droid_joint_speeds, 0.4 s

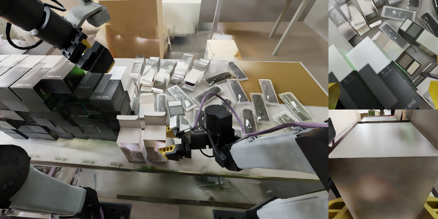R joints 27 88 21 42 -62 -22, 201 34 111, -2 98 -20, 100 1 -2, 48. L joints 5 90 116 -90 21 41, 317 197 340, 45 -33 -83, -64 -76 -5, 94. Camera -17 -1 550, 62 7 -78, 6 -100 -4

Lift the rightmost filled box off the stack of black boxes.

[0.01, 0.00, 0.00, 0.01, 0.00, 0.00, 0.54, 0.08, -0.04, 0.02, 0.02, -0.52, -0.33, 0.01]
